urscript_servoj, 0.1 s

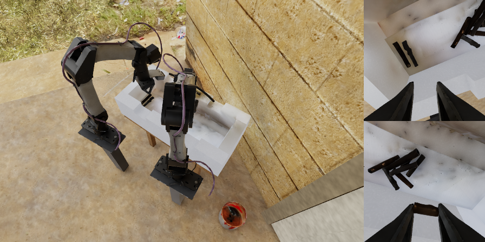R joints 23 96 60 -54 1 8, 258 -104 514, 0 -2 -100, 25 -97 1, 32. L joints -15 94 65 -59 4 15, 273 125 545, -1 -7 -100, -50 -87 7, 30. Camera -252 -374 1401, 45 26 -85, 50 -87 0
servoj([0.3976, 1.6825, 1.0411, -0.9400, 0.0112, 0.1374]) # right
rq_move(164) # right
servoj([-0.2605, 1.6459, 1.1262, -1.0363, 0.0689, 0.2541]) # left
rq_move(169) # left

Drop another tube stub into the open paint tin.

servoj([0.2620, 1.5596, 0.9959, -0.9869, 0.0297, 0.0909]) # right
rq_move(169) # right
servoj([-0.3426, 1.7136, 1.2032, -1.1031, 0.1034, 0.2749]) # left
rq_move(170) # left
